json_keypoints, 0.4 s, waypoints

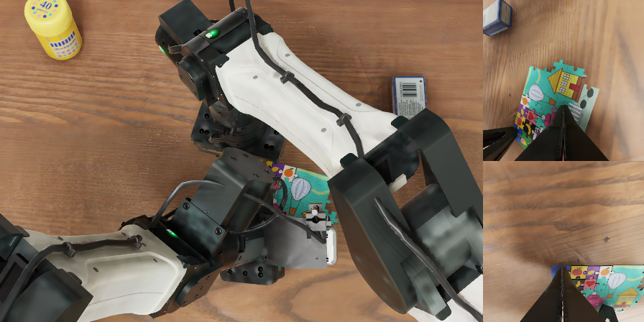R 374 57 16, 4 -5 -100, -24 -97 4, 0. L 283 12 15, 41 -46 -79, -90 -5 -43, 0. Camera 5 1 850, 39 7 -92, 6 -100 -5
{"right": {"points": [369.6, 63.1, 135.8, 376.3, 67.0, 15.6, 371.5, 47.6, 16.4]}, "left": {"points": [234.2, 67.1, 110.0, 274.0, 11.2, 11.0, 291.9, 12.2, 19.7]}}

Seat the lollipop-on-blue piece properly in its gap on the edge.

{"right": {"points": [370.4, 62.6, 141.0, 378.0, 64.1, 20.8, 373.3, 44.7, 21.9]}, "left": {"points": [225.2, 75.7, 93.3, 260.0, 25.9, -10.7, 278.4, 26.7, -2.9]}}
